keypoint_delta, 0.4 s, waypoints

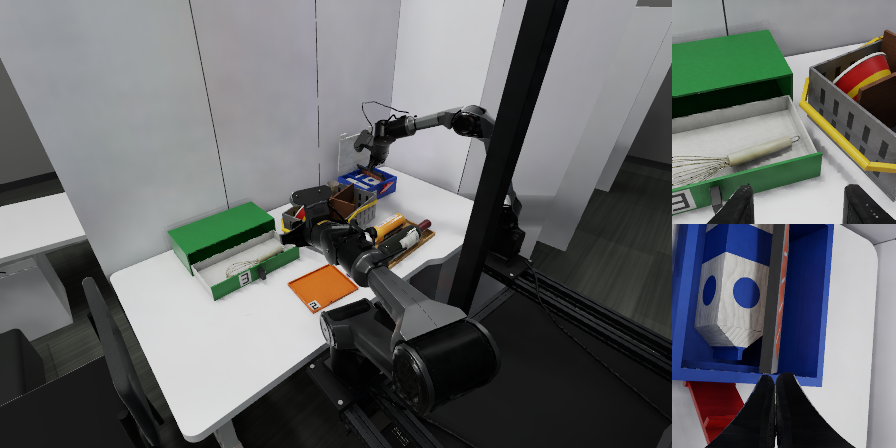R 155 489 1183, 4 72 69, 52 -61 60, 0. L -69 417 630, -37 41 83, 91 0 41, 34. Camera 662, 0 54 84, 100 0 0

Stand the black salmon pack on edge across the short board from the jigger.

R500518490514492508516491505 L500500500504499502496500498
